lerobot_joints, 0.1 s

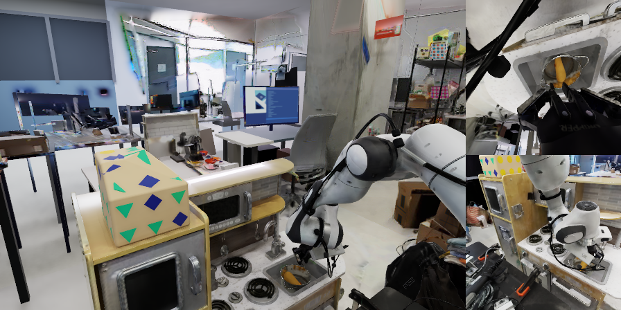R joints -16 60 1 -99 25 178 -29, 657 -210 128, 31 -5 -95, 19 98 1, 29. Camera -21 553 864, 82 -51 -27, -53 -85 0
{"j1.pos": -16.4, "j2.pos": 60.1, "j3.pos": 0.9, "j4.pos": -98.8, "j5.pos": 24.8, "j6.pos": 178.0, "j7.pos": -29.3, "grip.pos": 32}

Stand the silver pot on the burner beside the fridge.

{"j1.pos": -9.0, "j2.pos": 60.3, "j3.pos": -9.1, "j4.pos": -94.3, "j5.pos": 25.9, "j6.pos": 163.9, "j7.pos": -17.6, "grip.pos": 32}
